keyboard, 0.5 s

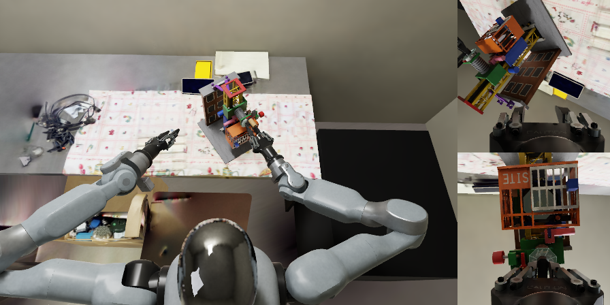R 75 976 577, -52 0 86, -85 -9 -52, 19. L -208 917 517, 38 45 81, -85 51 12, 50. Camera 1221, 0 90 43, 100 0 0

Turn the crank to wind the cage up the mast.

R> r9 i16 l26 x19
